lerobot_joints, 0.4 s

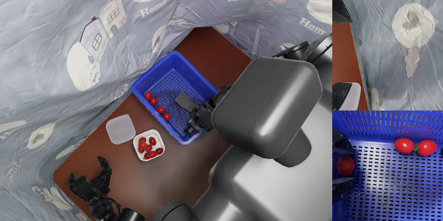R joints -9 -29 66 -91 -87 23 -54, 183 -56 28, 10 9 -99, 1 -100 -9, 45. L joints 25 7 21 -102 -2 15 -33, 372 342 174, 79 -20 -58, -24 -97 1, 103. Camera 122 172 1273, 15 -16 -98, -73 -68 0
{"right_j1.pos": -9.0, "right_j2.pos": -29.0, "right_j3.pos": 65.7, "right_j4.pos": -90.5, "right_j5.pos": -87.1, "right_j6.pos": 22.7, "right_j7.pos": -53.8, "right_grip.pos": 44, "left_j1.pos": 24.8, "left_j2.pos": 6.7, "left_j3.pos": 20.9, "left_j4.pos": -102.4, "left_j5.pos": -2.2, "left_j6.pos": 15.3, "left_j7.pos": -33.4, "left_grip.pos": 100}

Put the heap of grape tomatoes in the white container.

{"right_j1.pos": -8.7, "right_j2.pos": -30.7, "right_j3.pos": 65.2, "right_j4.pos": -94.8, "right_j5.pos": -88.7, "right_j6.pos": 23.1, "right_j7.pos": -56.7, "right_grip.pos": 18, "left_j1.pos": 24.8, "left_j2.pos": 6.7, "left_j3.pos": 20.9, "left_j4.pos": -102.4, "left_j5.pos": -2.2, "left_j6.pos": 15.3, "left_j7.pos": -33.4, "left_grip.pos": 100}
